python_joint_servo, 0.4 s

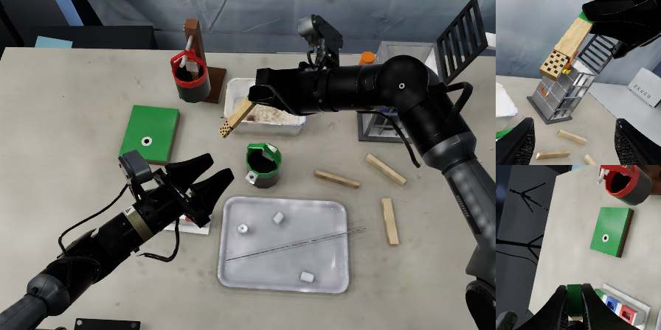R joints 24 101 -97 49 55 4, 370 20 333, 30 79 -54, 25 -61 -75, 9. L joints -20 71 -23 41 -48 -60, 278 88 258, 67 -74 -3, -63 -59 50, 58. Camera -3 4 850, 44 5 -90, 5 -100 -3
right.servo_j([0.417, 1.764, -1.701, 0.848, 0.959, 0.068])
right.gripper.move(0.009)
left.servo_j([-0.357, 1.237, -0.394, 0.710, -0.840, -1.049])
left.gripper.move(0.058)

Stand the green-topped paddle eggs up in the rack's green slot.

right.servo_j([0.415, 1.657, -1.597, 1.046, 0.967, 0.599])
right.gripper.move(0.000)
left.servo_j([-0.572, 1.018, -0.346, 0.231, -0.737, -0.959])
